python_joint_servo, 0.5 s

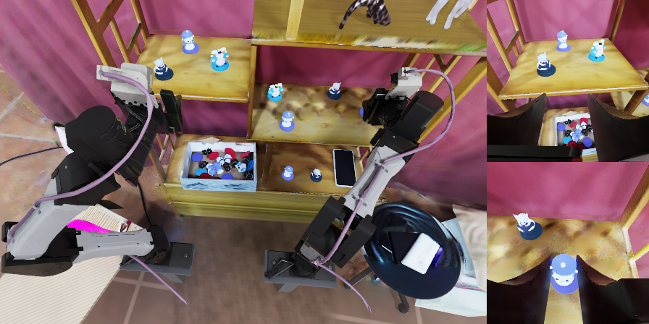R joints -36 78 77 -10 -42 -7, 392 -378 355, 98 11 -15, 11 -99 -1, 31. L joints -60 49 87 -30 -55 7, 210 147 505, 99 -8 8, -8 -100 -1, 58. Camera -196 -47 900, 54 3 -84, 8 -100 1
right.servo_j([-0.624, 1.369, 1.338, -0.180, -0.729, -0.128])
right.gripper.move(0.031)
left.servo_j([-1.050, 0.858, 1.512, -0.516, -0.960, 0.122])
left.gripper.move(0.058)

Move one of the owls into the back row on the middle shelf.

right.servo_j([-0.662, 1.421, 1.327, -0.130, -0.809, -0.152])
right.gripper.move(0.014)
